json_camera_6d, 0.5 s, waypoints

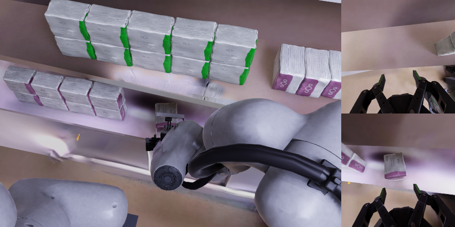R -6 81 1096, 0 -21 98, 100 -1 -1, 88. L -493 -189 848, 10 3 99, 98 17 -11, 88. Camera 1046, 0 -50 -87
{"right": {"position": [-0.006, 0.081, 1.096], "rotation": [-0.012, -0.978, -0.208, 1.000, -0.011, -0.005], "gripper": 0.088}, "left": {"position": [-0.493, -0.189, 0.848], "rotation": [0.168, -0.986, 0.013, 0.980, 0.166, -0.106], "gripper": 0.088}}

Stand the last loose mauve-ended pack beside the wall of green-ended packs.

{"right": {"position": [-0.013, 0.082, 1.113], "rotation": [-0.010, -0.978, -0.208, 1.000, -0.010, -0.002], "gripper": 0.088}, "left": {"position": [-0.493, -0.189, 0.848], "rotation": [0.168, -0.986, 0.013, 0.980, 0.166, -0.106], "gripper": 0.088}}
